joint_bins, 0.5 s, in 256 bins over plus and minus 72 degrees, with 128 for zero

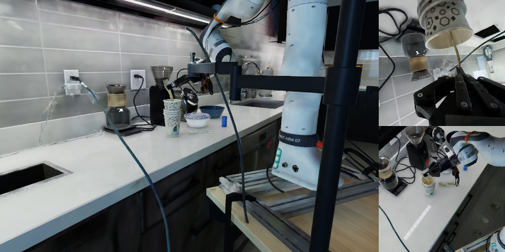R joints 32 3 -22 -133 84 117 -114, 509 288 240, 10 91 -41, -94 22 25, 1. Camera -613 651 330, 90 -37 -23, -38 -92 0

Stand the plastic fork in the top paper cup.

127 134 129 128 132 126 122 1
